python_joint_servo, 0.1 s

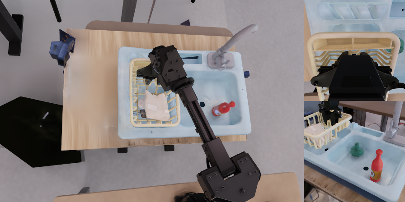R joints 18 18 -13 -2 83 21, 362 113 102, -1 -2 -100, -5 -100 2, 21. Camera 157 245 725, 22 -19 -96, -8 -98 18
arm.servo_j([0.313, 0.321, -0.222, -0.029, 1.452, 0.359])
arm.gripper.move(0.021)

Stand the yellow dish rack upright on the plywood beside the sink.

arm.servo_j([0.363, 0.340, -0.318, -0.027, 1.530, 0.403])
arm.gripper.move(0.000)
